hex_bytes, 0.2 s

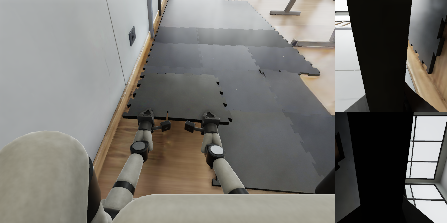R 187 564 538, 6 5 100, 0 -100 5, 19. L -92 564 553, 6 5 100, -1 100 -5, 18. Base. Camera 753, 0 71 70, 100 0 0

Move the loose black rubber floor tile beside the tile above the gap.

800800800800800800FFF800800800800800800FFF85E85D7FA
